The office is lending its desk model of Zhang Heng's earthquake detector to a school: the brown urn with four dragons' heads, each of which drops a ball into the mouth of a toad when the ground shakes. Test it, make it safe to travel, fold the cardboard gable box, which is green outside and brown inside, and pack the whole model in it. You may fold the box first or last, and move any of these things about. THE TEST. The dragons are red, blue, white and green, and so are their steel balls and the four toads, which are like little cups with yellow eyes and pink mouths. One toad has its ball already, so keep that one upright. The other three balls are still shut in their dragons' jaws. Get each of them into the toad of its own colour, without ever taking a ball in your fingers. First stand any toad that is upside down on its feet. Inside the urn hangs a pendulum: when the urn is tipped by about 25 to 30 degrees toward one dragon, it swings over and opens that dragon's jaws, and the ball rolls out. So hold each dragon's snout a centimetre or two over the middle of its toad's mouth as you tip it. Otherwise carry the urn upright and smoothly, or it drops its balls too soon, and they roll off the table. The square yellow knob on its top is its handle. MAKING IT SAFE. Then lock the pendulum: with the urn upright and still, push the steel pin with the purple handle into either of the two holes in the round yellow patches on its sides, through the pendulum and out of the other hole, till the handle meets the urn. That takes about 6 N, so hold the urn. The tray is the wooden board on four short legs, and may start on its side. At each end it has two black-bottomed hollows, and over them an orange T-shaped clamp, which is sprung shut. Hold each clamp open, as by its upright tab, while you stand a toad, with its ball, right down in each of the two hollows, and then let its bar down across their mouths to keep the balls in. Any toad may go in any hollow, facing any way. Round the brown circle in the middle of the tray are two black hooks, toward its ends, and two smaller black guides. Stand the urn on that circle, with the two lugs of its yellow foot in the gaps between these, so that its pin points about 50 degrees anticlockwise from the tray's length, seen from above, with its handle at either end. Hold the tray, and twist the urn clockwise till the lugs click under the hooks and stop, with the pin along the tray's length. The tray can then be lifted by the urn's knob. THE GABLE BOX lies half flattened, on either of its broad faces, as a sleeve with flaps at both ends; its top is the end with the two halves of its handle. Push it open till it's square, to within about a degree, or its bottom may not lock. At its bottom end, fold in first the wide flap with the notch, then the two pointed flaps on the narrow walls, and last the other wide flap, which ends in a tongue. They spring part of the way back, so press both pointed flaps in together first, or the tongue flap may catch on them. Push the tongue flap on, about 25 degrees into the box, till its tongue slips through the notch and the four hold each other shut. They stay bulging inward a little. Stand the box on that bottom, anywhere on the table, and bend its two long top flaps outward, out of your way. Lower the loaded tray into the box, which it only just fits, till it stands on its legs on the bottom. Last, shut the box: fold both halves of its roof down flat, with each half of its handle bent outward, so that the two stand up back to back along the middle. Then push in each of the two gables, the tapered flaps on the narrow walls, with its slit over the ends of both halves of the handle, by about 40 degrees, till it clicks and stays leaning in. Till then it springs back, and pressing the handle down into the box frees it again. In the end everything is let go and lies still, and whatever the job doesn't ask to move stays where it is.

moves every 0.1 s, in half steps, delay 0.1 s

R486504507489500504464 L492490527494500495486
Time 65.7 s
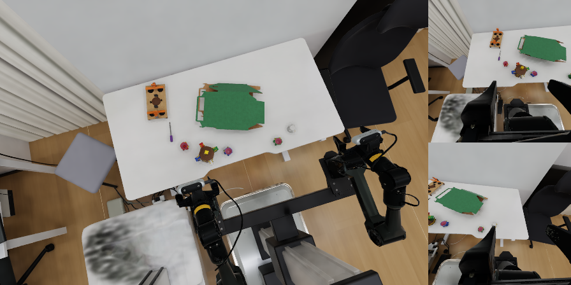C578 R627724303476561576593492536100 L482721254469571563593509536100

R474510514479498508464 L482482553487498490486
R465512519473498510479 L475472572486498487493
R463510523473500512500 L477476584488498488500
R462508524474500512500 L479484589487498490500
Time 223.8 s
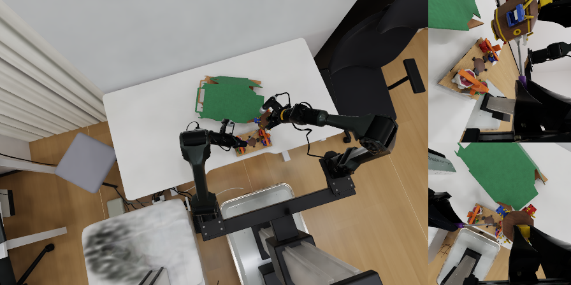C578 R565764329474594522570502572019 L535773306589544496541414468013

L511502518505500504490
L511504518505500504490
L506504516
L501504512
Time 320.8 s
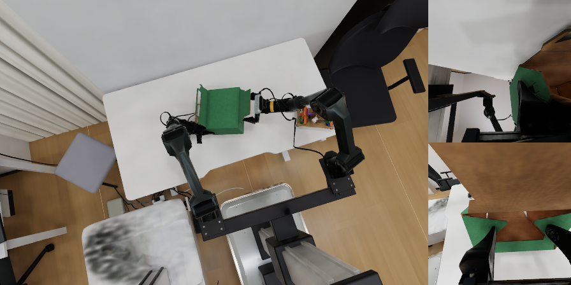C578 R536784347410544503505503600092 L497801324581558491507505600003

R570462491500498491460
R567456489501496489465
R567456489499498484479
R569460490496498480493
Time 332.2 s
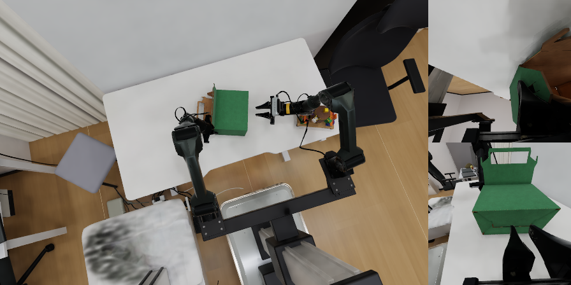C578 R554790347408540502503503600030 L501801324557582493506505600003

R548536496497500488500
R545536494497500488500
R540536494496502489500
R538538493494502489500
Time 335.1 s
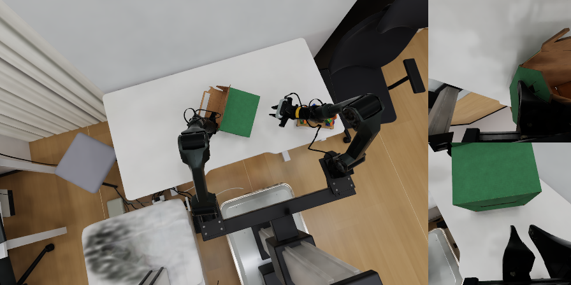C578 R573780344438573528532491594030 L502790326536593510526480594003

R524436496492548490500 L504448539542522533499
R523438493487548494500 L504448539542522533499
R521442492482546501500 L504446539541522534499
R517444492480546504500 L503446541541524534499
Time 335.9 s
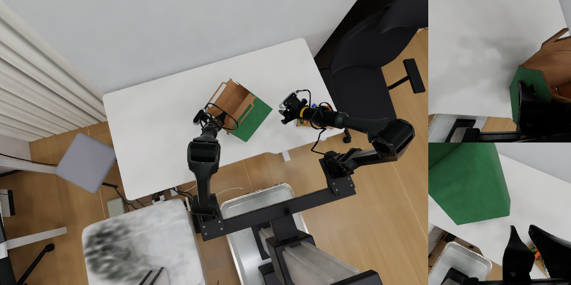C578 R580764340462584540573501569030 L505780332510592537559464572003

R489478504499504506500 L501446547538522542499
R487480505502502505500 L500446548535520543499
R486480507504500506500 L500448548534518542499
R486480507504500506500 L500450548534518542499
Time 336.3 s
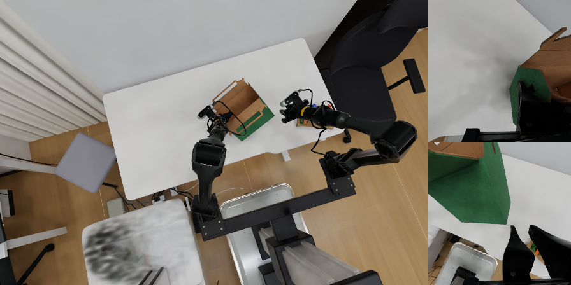C578 R580763340463585538576503565030 L506775337498586551575467558003

R489484506 L503454550534516542499
R492490503 L510460551531514543499
R497496501 L512462554530514545499
L513462557530516545499
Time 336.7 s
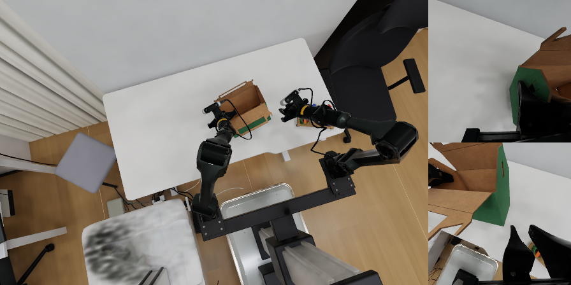C578 R579761340461583540576504565030 L507772342485576563587479545003

L510464555528512544499
L509466553527508541499
L508468541522506528499
L505476531518502519499
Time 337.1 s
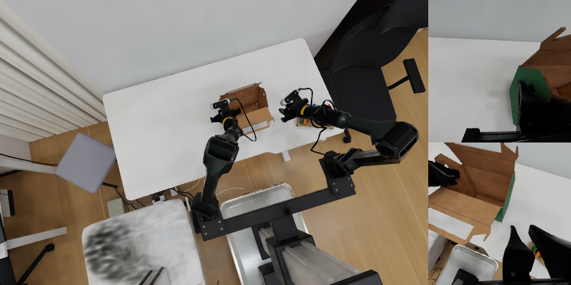C578 R579761340461583540575504566030 L509770348474565572593497536003

L505484527516500512499
L508484526516500509499
L509490519511502505499
L507494514510502502499
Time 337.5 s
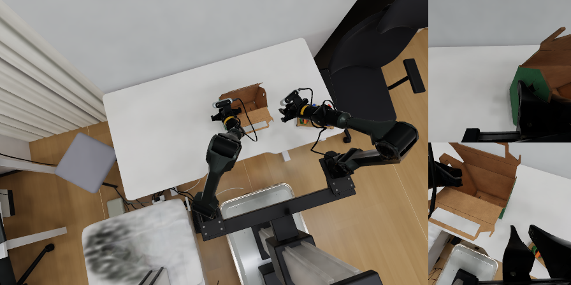C578 R579761340461583540575504566030 L509771350470560575593501536003

L508500512508502502499
L507506510505502503499
L507504508
L506504505
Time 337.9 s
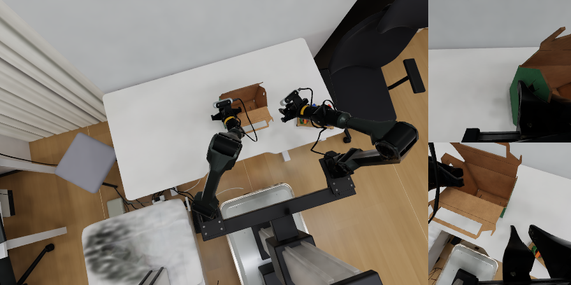C578 R579761340461583540575504566030 L509771351470557576593501536003

L506504505
L507504503
L505502503
L505504503
L505504503
L505502503
L506502501
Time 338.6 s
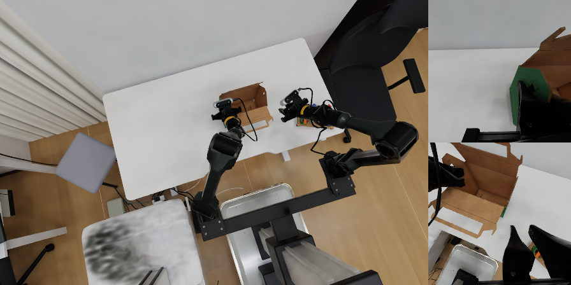C578 R579761340461583540575504566030 L509771352470556577593501536003

L504502500
L504502500
R473498516505502509470 L504502500
R446498530510502516470 L504502500
R427498543511504523485 L504502500
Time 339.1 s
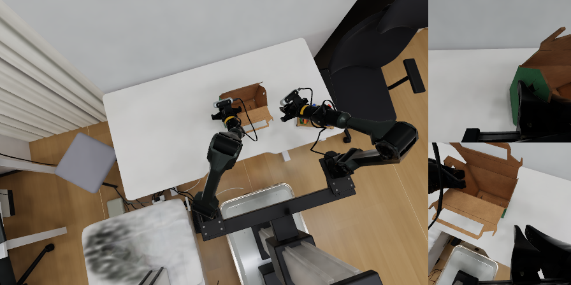C578 R577760342459581541575505566008 L509771352470556577593501536003

R443500533510504518500 L504502500
R442500535511506514500 L504502500
R436502539516506514500 L503502499
R429502544518508513500
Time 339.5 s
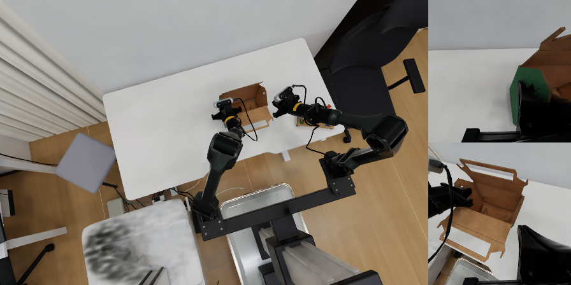C578 R566760348451574547576509565000 L509771352470556577593501536003

R446502537515506511500
R454502532515506507500
R459504527514504504500
R460504524512504503500
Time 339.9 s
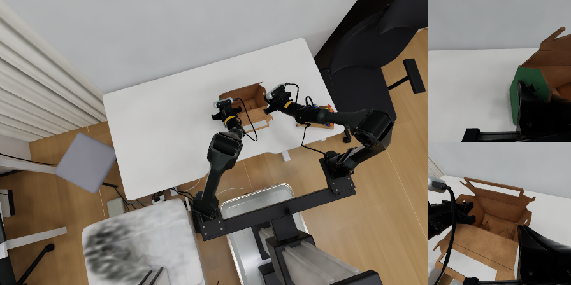C578 R557760354449566555577508563000 L509771352470556577593501536003

R466504522510504502500
R470504517508504502500
R475506515508504502500
R479506512506502501500
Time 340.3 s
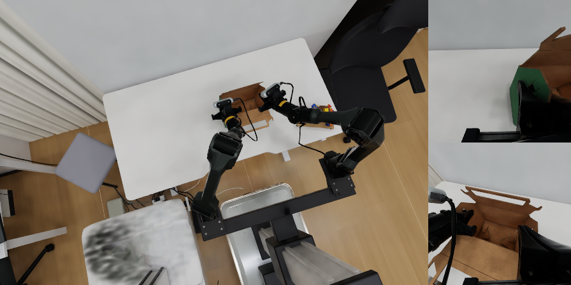C578 R552760357449562560579506561000 L509771352470556577593501536003

R482506511505502503500
R480506510
R480506510504502502500
R485506509
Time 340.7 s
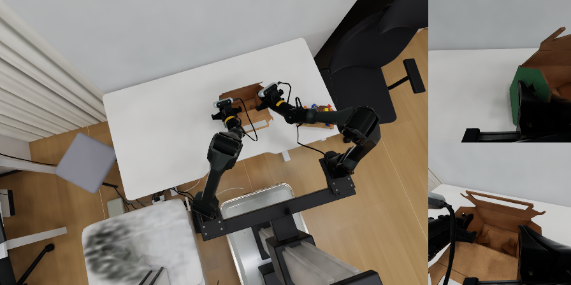C578 R549760359449559563580505560000 L509771352470556577593501536003

R491508505
R495508502
R496508500
R496508500
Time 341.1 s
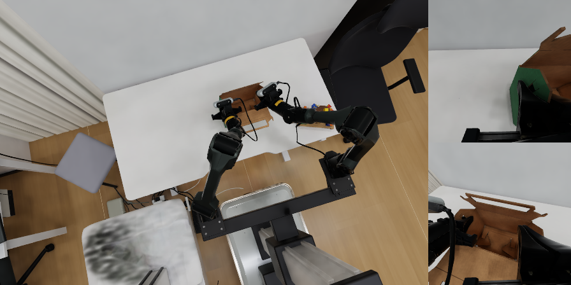C578 R548760360449558564580505559000 L509771352470556577593501536003

R496508500
R496506500
R496502500
hold
hold
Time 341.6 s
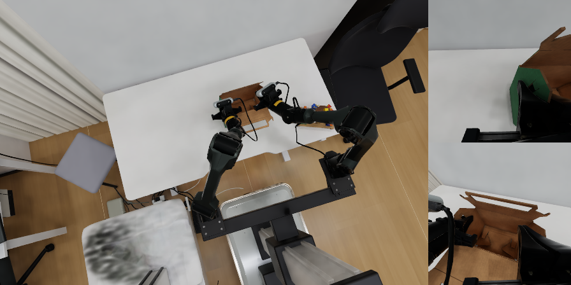C578 R548761360449558563580505560000 L509771352470556577593501536003

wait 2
R493508510
R485516517
R482520525
R481522527
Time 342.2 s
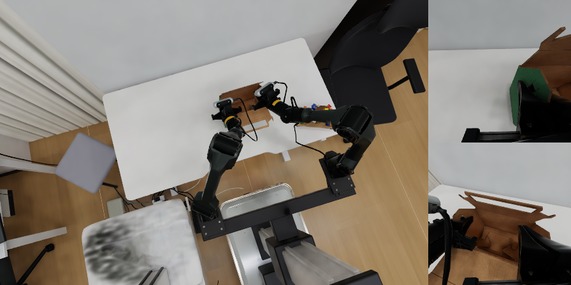C578 R546763361449559563580504560000 L509771352470556577593501536003

R482518529
R487514534
R489506539
R492498541
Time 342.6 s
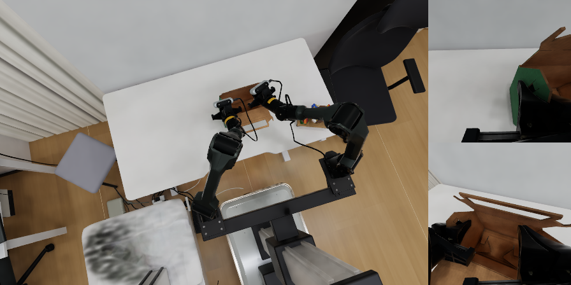C578 R542765365449558563579504561000 L509771352470556577593501536003

R494498541
R495502540
R495508540
R495512540
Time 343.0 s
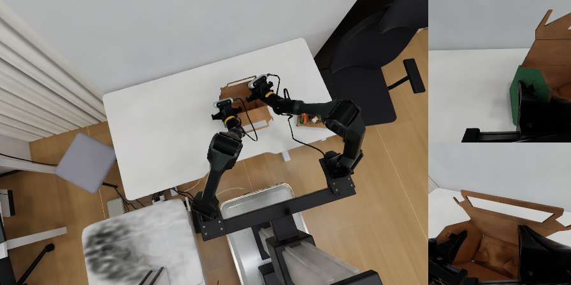C578 R539765372449557564580505560000 L509771352470556577593501536003

R501512527
R505510513
R518480489
R531452470
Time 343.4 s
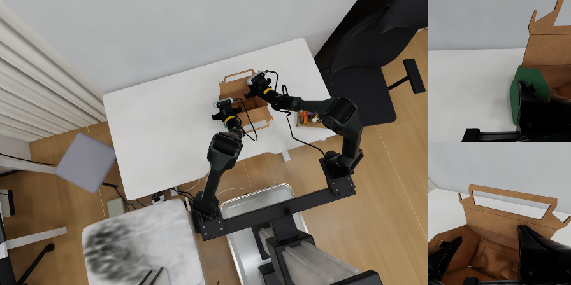C578 R539766376449557564580505560000 L509771352470556577593501536003

R542432456
R543420449
R530446463
R515474476
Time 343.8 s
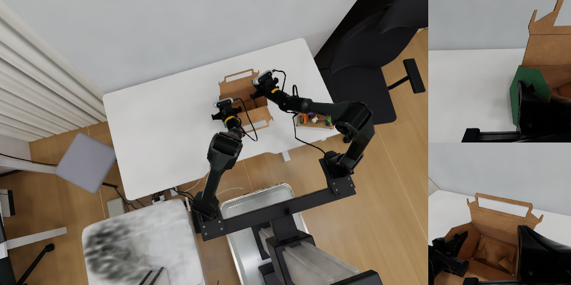C578 R544755371449557565580504559000 L509771352470556577593501536003

R507496485
R504502486
R503502488
R503500488
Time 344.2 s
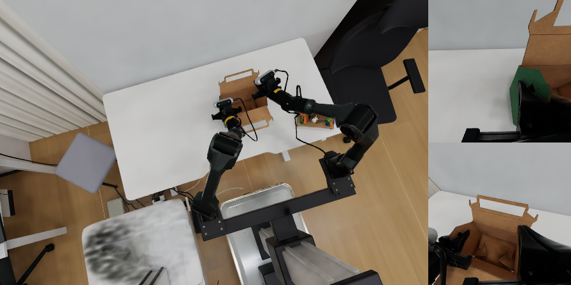C578 R545753370450557564580504559000 L509771352470556577593501536003

R502500490
R503498495
R501500498
hold
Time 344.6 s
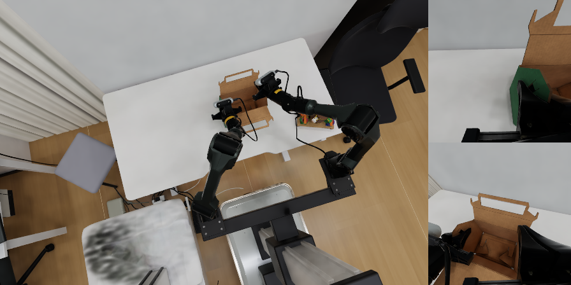C578 R546753369449558563580505560000 L509771352470556577593501536003

hold
hold
R528506491499502497540 L500500500500500500521
R557514482494504495540 L500500500500500500521
R574516479492506494534 L497496501503498499513
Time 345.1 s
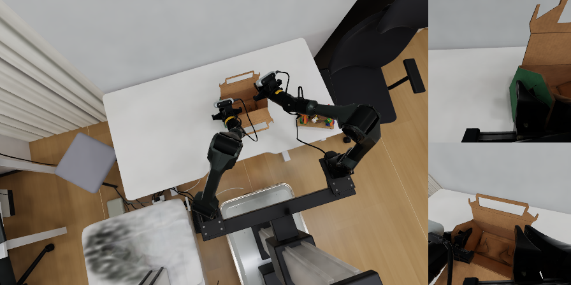C578 R548754367450560563580504560022 L511773351471558576594503534015

R583516483492508494514 L489480510510492498500
R585516482492510494500 L488476512510492498500
R585516482492510494500 L491478511508494497500
R585518482492510494500 L496464500506494496500
